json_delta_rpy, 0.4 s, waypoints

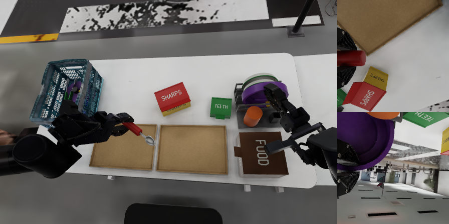R 522 -435 179, 91 41 -4, 0 10 100, 10. L 411 69 171, 40 -30 -87, 69 -52 50, 27. Camera 143 -205 858, 41 16 -90, 4 -99 -16

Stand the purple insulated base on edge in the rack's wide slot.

{"right": {"position": {"x": 0.7, "y": 1.1, "z": -10.5}, "rotation": {"roll": 0.1, "pitch": -0.1, "yaw": 0.0}, "grip": 0.00}, "left": {"rotation": {"roll": 0.0, "pitch": 0.0, "yaw": 0.1}, "grip": 0.00}}
